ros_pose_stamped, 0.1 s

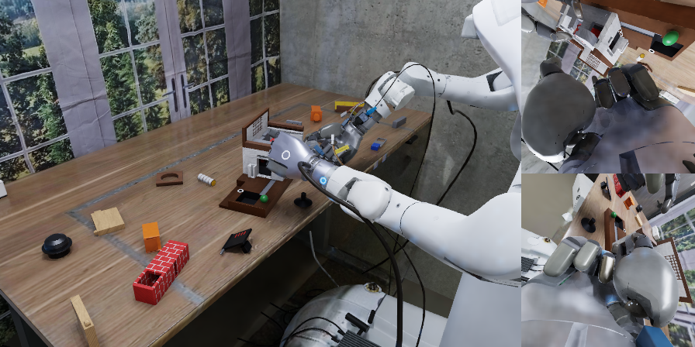R 400 27 95, 21 98 -1, -1 2 100, 33, tips -70 -138 230, -68 -181 229, -38 -144 129, -10 -143 128, 2 -156 117. L 401 90 154, 45 -81 -37, 88 48 0, 67, tips -74 125 224, -73 206 224, -30 148 125, -9 148 127, 6 160 114. Camera -58 863 550, 51 -71 -48, -81 -58 0
right_pose: {position: {x: 0.4004, y: 0.0268, z: 0.0954}, orientation: {x: 0.069, y: 0.708, z: 0.698, w: 0.080}}
right_gripper: {position: 0.0329}
right_thumb: {thumb_x: -0.0703, thumb_y: -0.1385, thumb_z: 0.2297}
right_index: {index_x: -0.0676, index_y: -0.1809, index_z: 0.2294}
right_middle: {middle_x: -0.0383, middle_y: -0.1437, middle_z: 0.1286}
right_ring: {ring_x: -0.0105, ring_y: -0.1432, ring_z: 0.1284}
right_little: {little_x: 0.0017, little_y: -0.1560, little_z: 0.1170}
left_pose: {position: {x: 0.4012, y: 0.0903, z: 0.1542}, orientation: {x: 0.420, y: 0.712, z: -0.287, w: 0.484}}
left_gripper: {position: 0.0674}
left_thumb: {thumb_x: -0.0737, thumb_y: 0.1248, thumb_z: 0.2244}
left_index: {index_x: -0.0733, index_y: 0.2056, index_z: 0.2245}
left_middle: {middle_x: -0.0303, middle_y: 0.1484, middle_z: 0.1245}
left_ring: {ring_x: -0.0090, ring_y: 0.1482, ring_z: 0.1270}
left_little: {little_x: 0.0064, little_y: 0.1599, little_z: 0.1137}

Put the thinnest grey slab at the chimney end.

right_pose: {position: {x: 0.3896, y: 0.0156, z: 0.0993}, orientation: {x: -0.012, y: 0.731, z: 0.678, w: 0.080}}
right_gripper: {position: 0.0350}
right_thumb: {thumb_x: -0.0699, thumb_y: -0.1393, thumb_z: 0.2295}
right_index: {index_x: -0.0673, index_y: -0.1801, index_z: 0.2291}
left_pose: {position: {x: 0.4013, y: 0.0905, z: 0.1540}, orientation: {x: 0.420, y: 0.712, z: -0.286, w: 0.484}}
left_gripper: {position: 0.0704}
left_thumb: {thumb_x: -0.0735, thumb_y: 0.1254, thumb_z: 0.2245}
left_index: {index_x: -0.0729, index_y: 0.2048, index_z: 0.2245}
